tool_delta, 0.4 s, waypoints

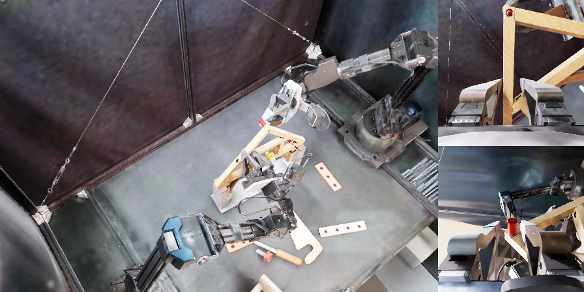R 125 884 611, -62 -16 -76, -13 99 -10, 23. L 82 955 555, -40 -15 91, 67 63 39, 25. Camera 1215, 0 86 52, 100 0 0

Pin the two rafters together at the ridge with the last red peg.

R500500499500499499501 L502498500501501500501
